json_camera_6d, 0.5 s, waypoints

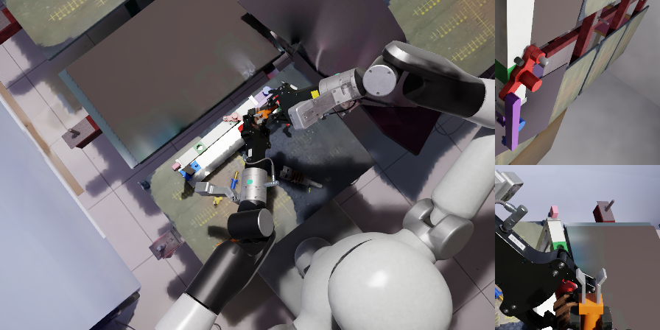R 47 -117 903, -80 19 57, -40 -88 -27, 15. L 22 -108 971, 5 -92 40, -57 -35 -74, 38. Camera 1302, 0 -8 -100
{"right": {"position": [0.047, -0.117, 0.903], "rotation": [-0.449, 0.440, -0.778, -0.396, -0.878, -0.268], "gripper": 0.015}, "left": {"position": [0.022, -0.108, 0.971], "rotation": [-0.820, 0.188, 0.541, -0.570, -0.353, -0.742], "gripper": 0.038}}

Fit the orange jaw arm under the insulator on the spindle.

{"right": {"position": [0.045, -0.112, 0.899], "rotation": [-0.453, 0.439, -0.776, -0.405, -0.877, -0.259], "gripper": 0.000}, "left": {"position": [0.016, -0.111, 0.964], "rotation": [-0.818, 0.191, 0.542, -0.574, -0.330, -0.750], "gripper": 0.000}}
